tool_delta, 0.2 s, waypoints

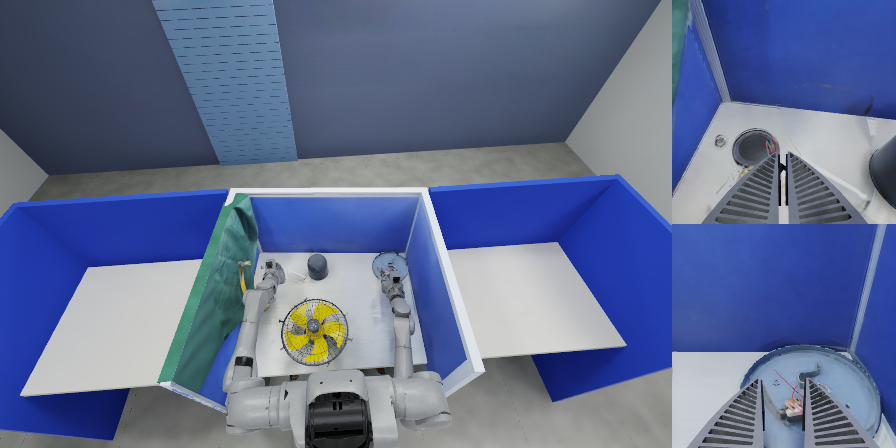R 231 1348 782, -4 45 89, 100 4 2, 42. L -331 1321 782, -6 69 72, 99 -4 11, 6. Camera 1421, -2 77 63, 100 3 0

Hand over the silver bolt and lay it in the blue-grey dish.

R523449466523503511494 L522540488482508500496
